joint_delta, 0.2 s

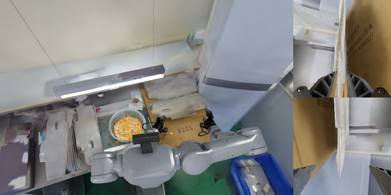R joints 48 -9 -118 -101 7 5 -55, 375 -452 103, 96 2 -28, 28 0 96, 82. L joints 81 -74 -25 -96 60 30 -2, 395 -152 83, 81 -55 -22, -29 -4 -96, 13. Camera -184 7 1273, 54 -4 -84, -11 -99 -3

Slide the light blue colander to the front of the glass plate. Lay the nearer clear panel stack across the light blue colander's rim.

R495515509508479508507501 L500500500500500500500487
